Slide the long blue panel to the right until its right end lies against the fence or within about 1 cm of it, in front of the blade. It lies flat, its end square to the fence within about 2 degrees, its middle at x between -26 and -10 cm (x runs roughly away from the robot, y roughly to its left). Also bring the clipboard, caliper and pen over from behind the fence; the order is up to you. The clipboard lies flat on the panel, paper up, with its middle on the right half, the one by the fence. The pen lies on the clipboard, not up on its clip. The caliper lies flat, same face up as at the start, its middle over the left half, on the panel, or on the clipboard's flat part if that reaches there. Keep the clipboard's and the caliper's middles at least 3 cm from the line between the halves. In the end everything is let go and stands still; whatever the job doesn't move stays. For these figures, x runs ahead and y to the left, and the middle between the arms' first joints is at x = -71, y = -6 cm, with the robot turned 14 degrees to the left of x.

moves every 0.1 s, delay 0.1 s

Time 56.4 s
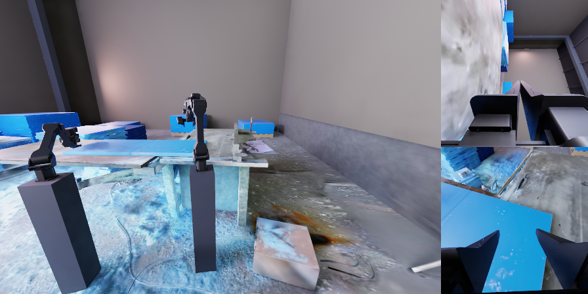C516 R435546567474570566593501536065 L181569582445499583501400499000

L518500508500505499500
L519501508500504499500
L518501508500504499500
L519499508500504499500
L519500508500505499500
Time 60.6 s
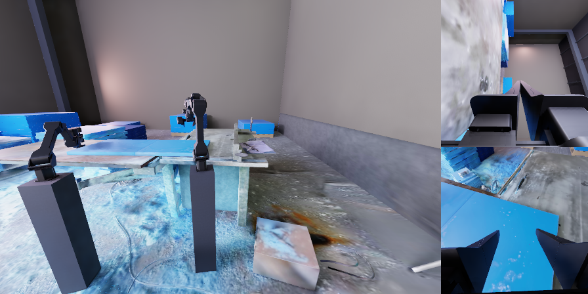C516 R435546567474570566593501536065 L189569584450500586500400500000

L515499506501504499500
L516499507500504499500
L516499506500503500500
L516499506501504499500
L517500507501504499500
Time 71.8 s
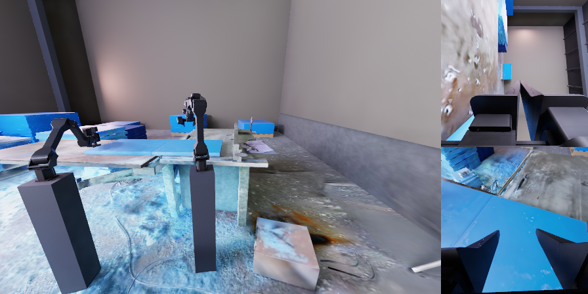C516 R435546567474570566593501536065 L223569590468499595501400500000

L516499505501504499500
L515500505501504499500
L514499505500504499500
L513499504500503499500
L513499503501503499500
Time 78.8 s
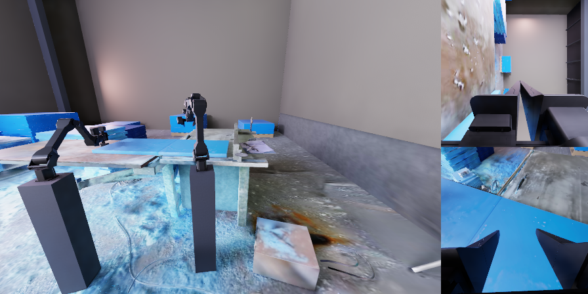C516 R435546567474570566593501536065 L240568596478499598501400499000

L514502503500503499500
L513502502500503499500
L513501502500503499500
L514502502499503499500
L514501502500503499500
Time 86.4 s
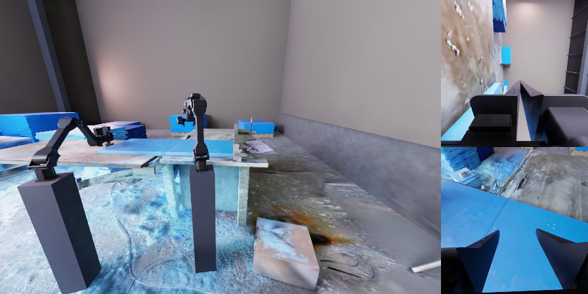C516 R435546567474570566593501536065 L252568595489499599499400499000

L491490497500499500500
L493489497
L494489497
L496487496500499500500
L496486496
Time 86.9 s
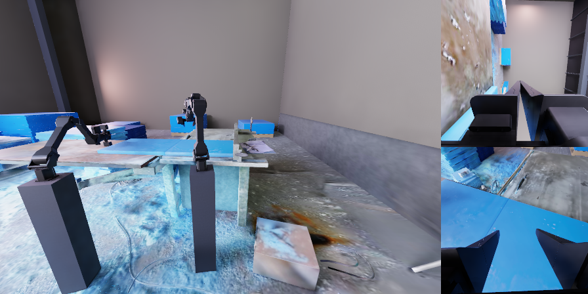C516 R435546567474570566593501536065 L249563594488499599499400499000

L497491497
L496493497
L496491497500499500500
L495489497
L497490497
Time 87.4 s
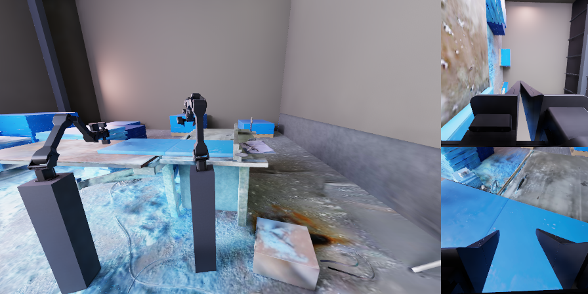C516 R435546567474570566593501536065 L248558593487499599499400498000

L497494498
L497493499500499500500
L497494498
L498493498
L497494498
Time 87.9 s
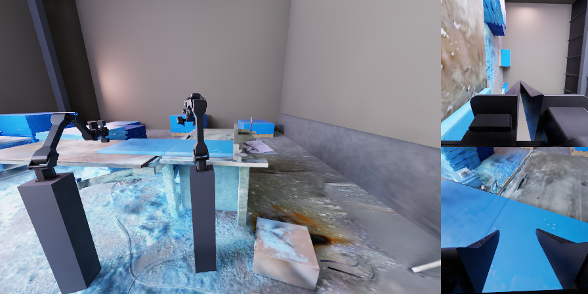C516 R435546567474570566593501536065 L247555592486499599499400499000

L498494498
L498495498
L498495499500499500500
L498495499
L497495499
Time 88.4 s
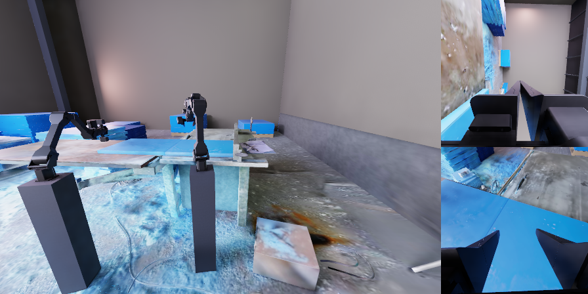C516 R435546567474570566593501536065 L246553591486499599499400499000

L498495499
L498495499
L499495498
L498496498
L499495499
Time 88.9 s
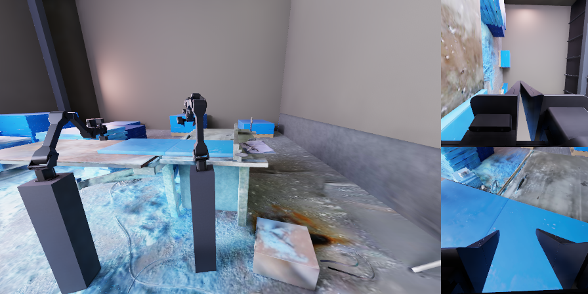C516 R435546567474570566593501536065 L245551590485499599499400499000

L498495499
L499496499
L500496499
hold
hold
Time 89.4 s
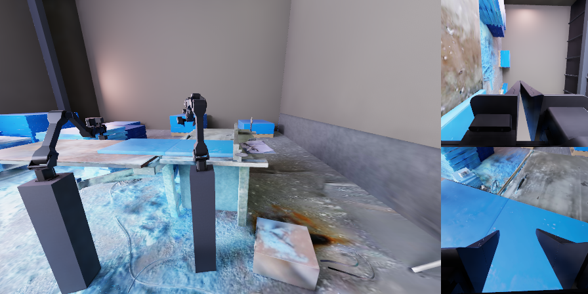C516 R435546567474570566593501536065 L245549590485499599499400499000

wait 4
R503501501
R514502508499503500500
R530504516497507500500
R546505522496510500500
R562507525494512500500
R575510525493514501500
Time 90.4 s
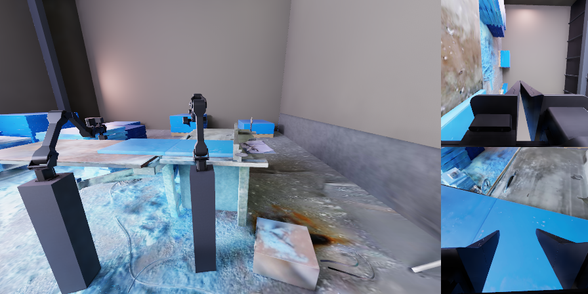C516 R452548574482574565597503523065 L245549590485499599499400499000

R588511521493516502500
R599513515493518503500
R606514506493518504500
R611515496493519506500
R613516484494520507500
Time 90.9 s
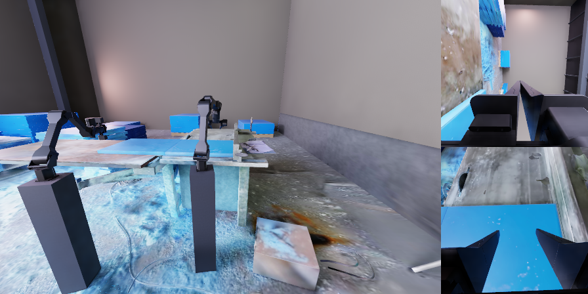C516 R502555579496581558599511491065 L245549590485499599499400499000

R611516473495520507500
R604516464496519507500
R594514458498517507500
R583513454499516507500
R569512455499514506500
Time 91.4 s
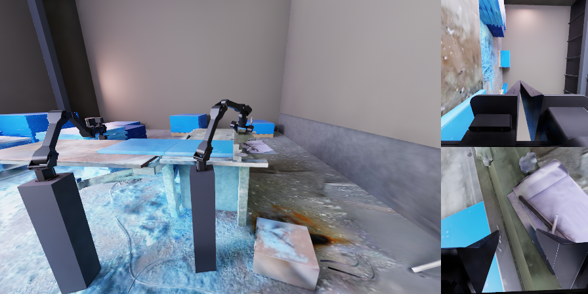C516 R551563561504584553588522459065 L245549590485499599499400499000

R554510459499512505500
R538508468500508504500
R522504481501505502500
R508501494
hold
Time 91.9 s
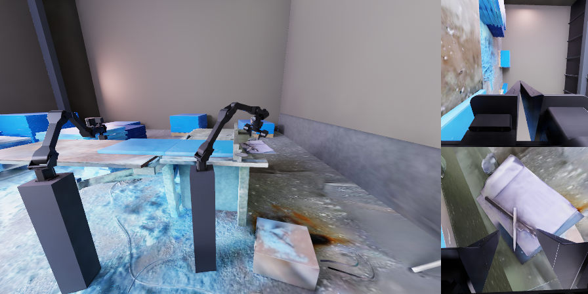C516 R568567547506585553581527448065 L245549590485499599499400499000

hold
hold
hold
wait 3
R500504503500500500469
R500508505500500500469
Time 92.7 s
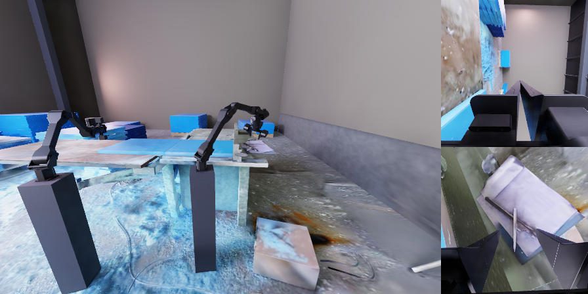C516 R568567548506585553581527448050 L245549590485499599499400499000

R501512506499500501484
R501512507499501501506
R501511508
R501511507
R500512507
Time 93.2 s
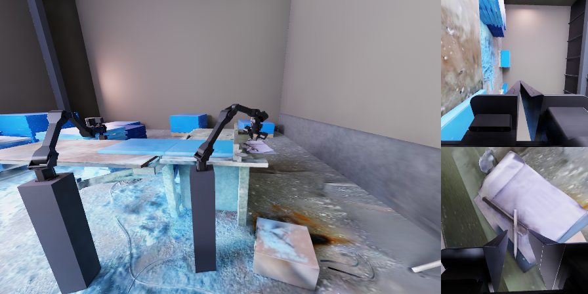C516 R568573552506585552580527447034 L245549590485499599499400499000

R500511507
R501512507500501500500
R501511507
R500512507
R501511506
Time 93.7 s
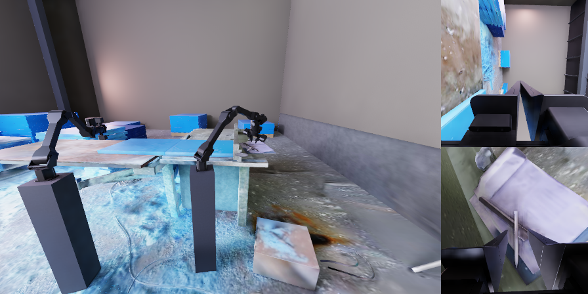C516 R568578555506585552580527447034 L245549590485499599499400499000

R501508504
R501506504
R501507505501501500500
R500508504
R501507504
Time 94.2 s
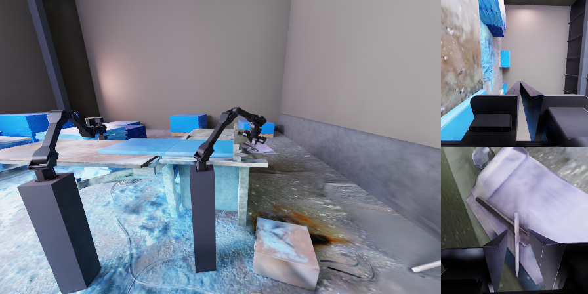C516 R569582558507585553580528446034 L245549590485499599499400499000

R501506504
R500506504
R500505503
R500506503
R501505502
